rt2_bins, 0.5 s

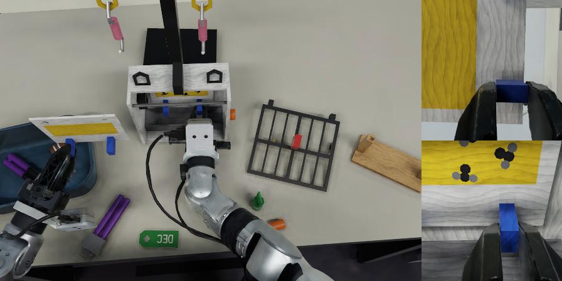R 423 3 57, 99 -3 -10, -3 -100 -1, 10. L 311 217 146, 90 -44 9, 10 0 -100, 18. Camera 64 3 709, 41 -2 -91, -6 -100 0

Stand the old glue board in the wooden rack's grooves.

0 114 131 132 128 128 129 255 128 128 128 128 128 128 255
